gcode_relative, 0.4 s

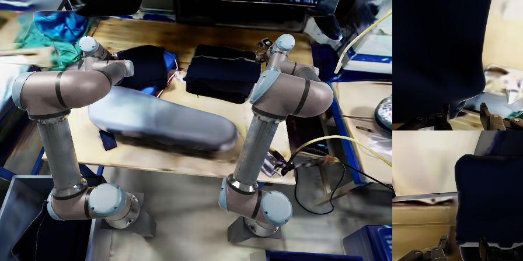R 836 -368 125, 50 5 -86, 4 100 8, 46. L 805 521 118, 57 7 -82, -23 97 -8, 46. Camera -182 -9 1041, 51 1 -86, 5 -100 2

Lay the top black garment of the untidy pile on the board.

T1 G91 G1 X0.0 Y0.0 Z0.0 A0.0 B0.0 C0.0 S45.5
T2 G91 G1 X-0.1 Y-2.2 Z0.0 A0.1 B0.0 C-0.1 S45.5
